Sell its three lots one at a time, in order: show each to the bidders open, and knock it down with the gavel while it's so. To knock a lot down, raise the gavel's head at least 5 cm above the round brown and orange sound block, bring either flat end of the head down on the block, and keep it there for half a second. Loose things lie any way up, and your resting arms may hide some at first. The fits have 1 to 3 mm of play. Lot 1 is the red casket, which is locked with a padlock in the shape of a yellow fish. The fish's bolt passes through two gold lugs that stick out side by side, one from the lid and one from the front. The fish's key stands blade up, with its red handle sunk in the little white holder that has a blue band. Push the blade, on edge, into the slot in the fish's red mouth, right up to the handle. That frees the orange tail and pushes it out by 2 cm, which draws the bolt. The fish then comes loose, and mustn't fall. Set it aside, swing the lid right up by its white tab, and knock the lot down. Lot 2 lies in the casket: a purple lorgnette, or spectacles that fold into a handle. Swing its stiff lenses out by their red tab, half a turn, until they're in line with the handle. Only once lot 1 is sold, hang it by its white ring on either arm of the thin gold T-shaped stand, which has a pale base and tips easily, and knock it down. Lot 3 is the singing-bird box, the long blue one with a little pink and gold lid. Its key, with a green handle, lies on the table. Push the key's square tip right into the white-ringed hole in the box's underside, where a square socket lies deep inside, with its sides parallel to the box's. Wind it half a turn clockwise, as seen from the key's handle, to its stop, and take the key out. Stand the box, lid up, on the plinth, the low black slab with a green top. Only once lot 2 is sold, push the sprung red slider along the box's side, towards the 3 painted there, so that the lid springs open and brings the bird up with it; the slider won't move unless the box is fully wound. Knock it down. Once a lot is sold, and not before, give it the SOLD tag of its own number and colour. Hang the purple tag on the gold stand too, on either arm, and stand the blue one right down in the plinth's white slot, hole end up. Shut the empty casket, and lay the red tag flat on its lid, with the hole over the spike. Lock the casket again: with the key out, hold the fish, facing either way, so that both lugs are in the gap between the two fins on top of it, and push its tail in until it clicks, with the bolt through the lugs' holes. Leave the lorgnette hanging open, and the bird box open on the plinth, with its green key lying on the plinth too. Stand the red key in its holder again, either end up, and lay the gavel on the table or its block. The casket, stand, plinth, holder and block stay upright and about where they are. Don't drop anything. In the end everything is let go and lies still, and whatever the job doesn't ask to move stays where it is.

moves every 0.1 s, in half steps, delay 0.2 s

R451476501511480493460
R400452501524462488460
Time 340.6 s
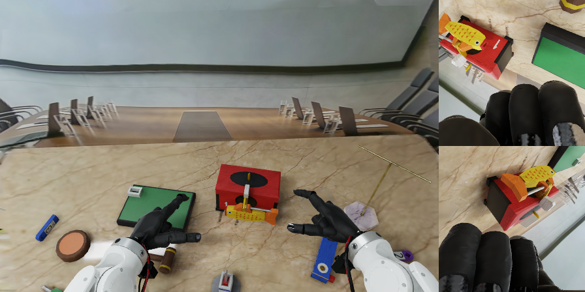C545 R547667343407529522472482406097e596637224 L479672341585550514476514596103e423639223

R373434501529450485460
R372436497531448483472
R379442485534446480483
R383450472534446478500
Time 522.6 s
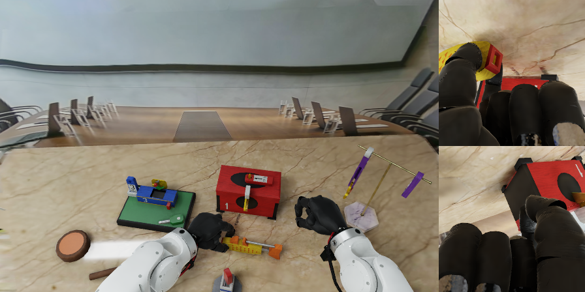C545 R549681358415542531468507405000e580645232 L508698348571569484522499598015e433642255

L531494552489492451490
L524502550492494465490
L518502549495496481490
L510498543498496492490
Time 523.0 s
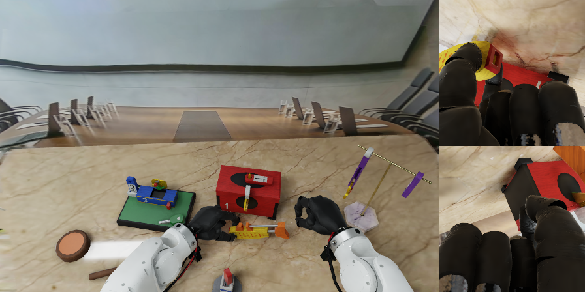C545 R549681358415542531469507405000e580645232 L513697356587547484518499598015e440642261

L509496537
L505496521
L502496510
hold
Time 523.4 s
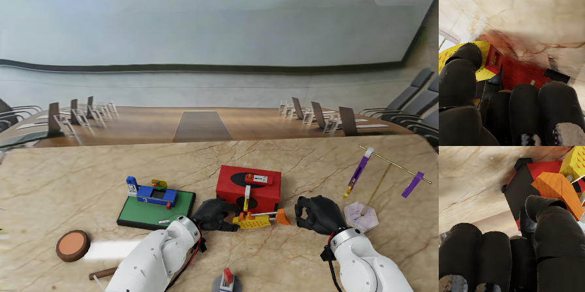C545 R549681358415542531469507405000e580645232 L514696362589544485517500599015e445640268

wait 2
L503494503
L503490505500502500490
L503488503
L501484504
L494490501
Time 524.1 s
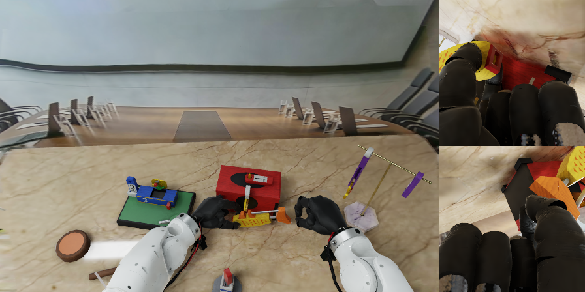C545 R549681358415542531469507405000e580645232 L515695363588544484518500598015e445640269

L488496501
L488496501502500508490
L490492502503500514490
L492490502504500516490
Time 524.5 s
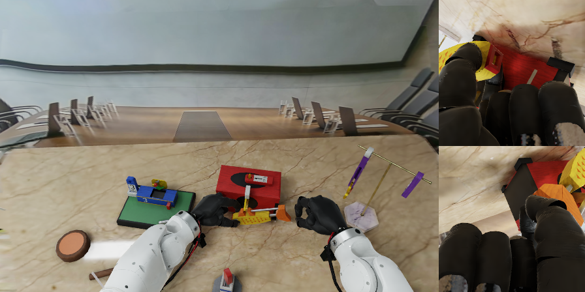C545 R549681358415542531469507405000e580645232 L514694363587546484518500598015e444640268

L494490499504500516490
L494492499502500516490
L493492497502500516490
L494490499504500516490
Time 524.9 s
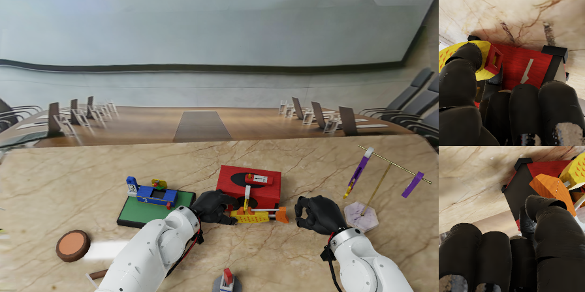C545 R549681358415542531469507405000e580645232 L512692364582556486517500598015e441640266

L494490499504500516490
L496490499504500516490
L496490499504500516490
L495490497502500516490
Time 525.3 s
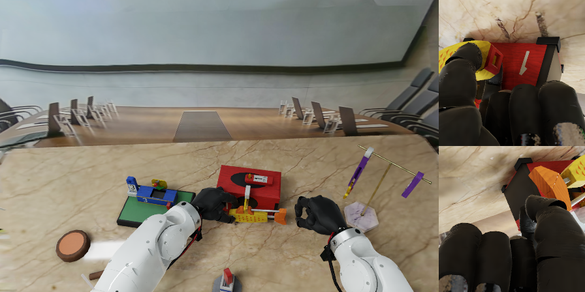C545 R549681358415542531469507405000e580645232 L511690364575565487517500599015e438640264

L495490497502500518490
L496488499504500516490
L496488499504500516490
L496494499502500510490
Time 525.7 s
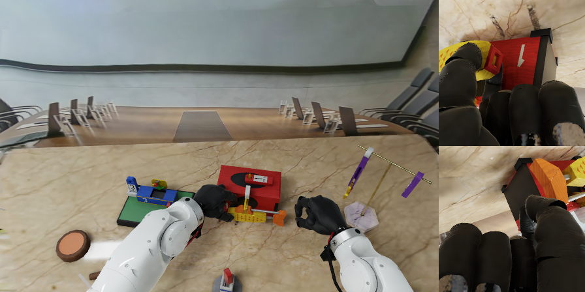C545 R549681358415542531469507405000e580645232 L510688364567574489517500599015e436640264

hold
hold
hold
hold
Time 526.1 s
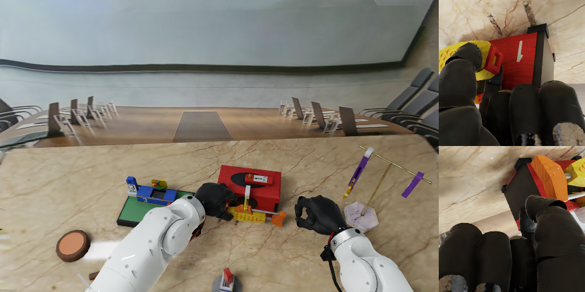C545 R549681358415542531469507405000e580645232 L509687364564576489517500599015e436640264

R492500502 L500498500499500496490
R486500503502498500500 L502498500498500492490
R484500504 L500500500500500490490
R484500504 L500502500498500492490
R484500504502498501500
R484500504
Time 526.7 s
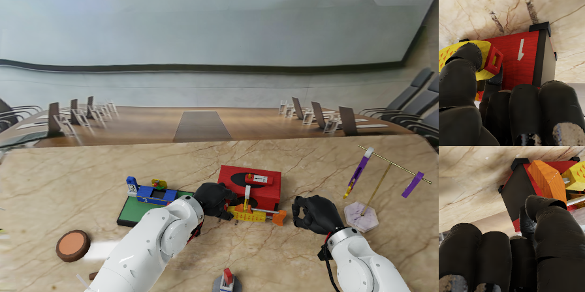C545 R546681358415542531470508405000e579646232 L509687364567573489517499599015e436640263

R490500502
R495498503
hold
hold
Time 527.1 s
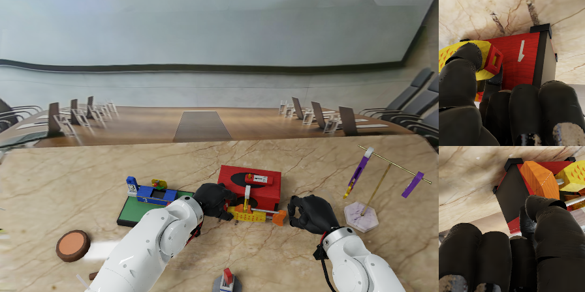C545 R544681358414541530471509405000e579646233 L509687364568573489517499599015e436640263

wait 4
R496500501
R490500500
R488500501
R488500503
R488498503
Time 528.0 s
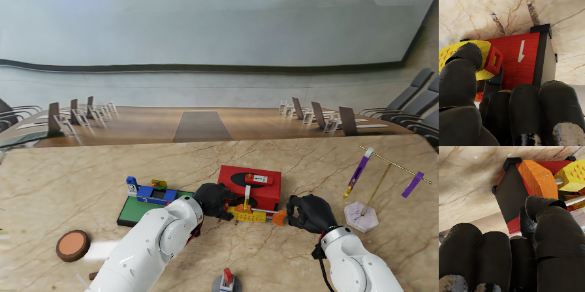C545 R543681359414542530470508405000e578646233 L509687364568573489517500599015e436640263

R486498501
R486500501
R486500501
R486498501
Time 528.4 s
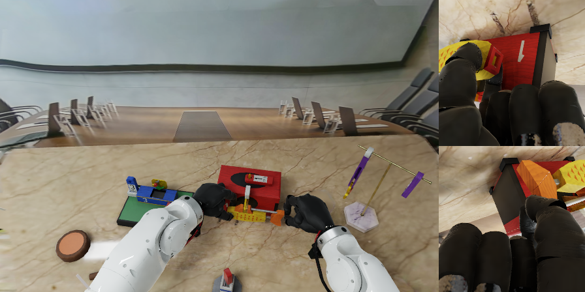C545 R541681359414542531470509405000e577646234 L509687364568573489517500599015e436640263

R486498501
R484498502
R484500502
R486500501
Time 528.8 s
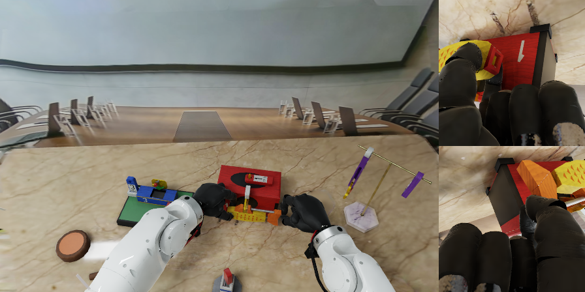C545 R539681360415542531470509405000e576647234 L509687364568573489517500599015e436640263

R486500501
R488498501
R487498499
R500500500500500500500
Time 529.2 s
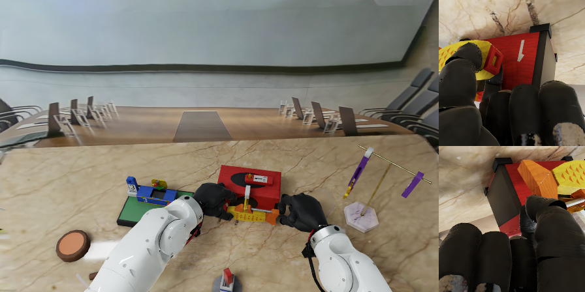C545 R538681360415542532469509405000e575647235 L509687364568573489517500599015e436640263

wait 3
R510500498
R519500495500498502500
R525502494
R519506495
R515506494499500502500
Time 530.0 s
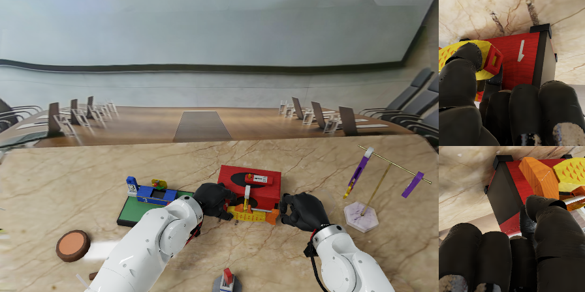C545 R540681360414541531470509405000e576646235 L509687364568573489517500599015e436640263

R517506494
R521506493500500502500
R519506492
R519506493
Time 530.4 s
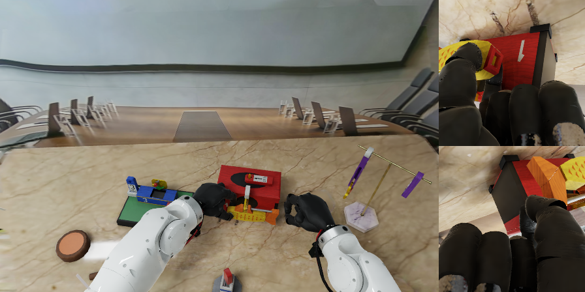C545 R543681360413539531470509405000e578646234 L509687364568573489517500599015e436640263

R513506495
R509506496
R505506495
R505504495
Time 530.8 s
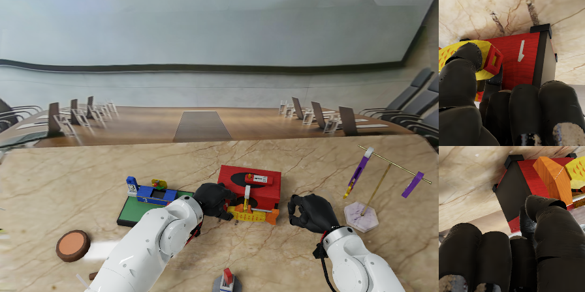C545 R545681359413539531470509405000e578646234 L509687364568573489517500599015e436640263

R503504495
R503504497
hold
hold
hold
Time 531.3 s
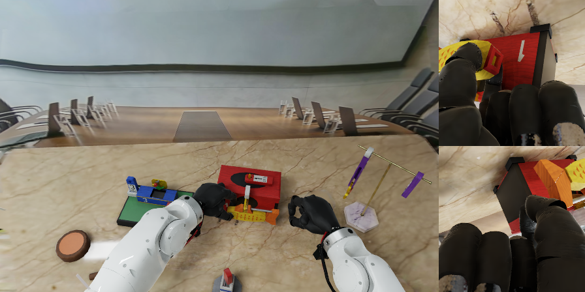C545 R545681358413539531470508405000e579645232 L509687364568573489517500599015e436640263

hold
R516482480 L500500500500500500514
R530466460 L500500500500500500510
R523474468 L500500500500500500506
R521472466
R527462459
R524472470
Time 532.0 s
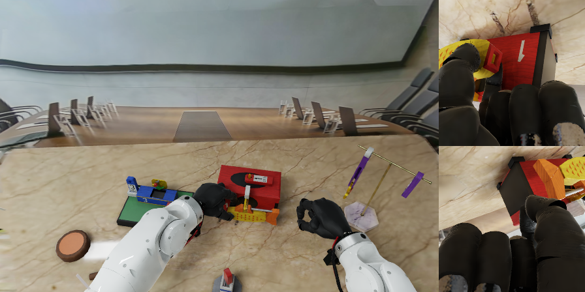C545 R550676352413539531470508405000e582644226 L509687364568573489517500599018e436640263

R507490488 L491490498
L483482498
L466466496
L459460491
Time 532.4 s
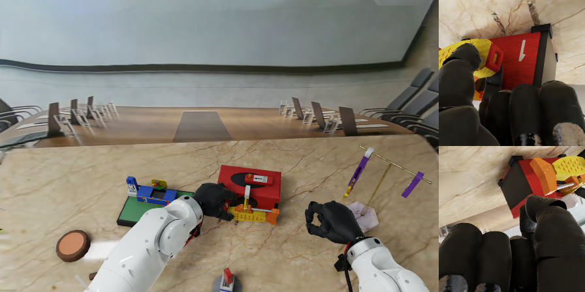C545 R553673348413539531470509405000e583642222 L508685363568573488517500598018e433640262

L459464491
L467472491
L473478492
L478480495
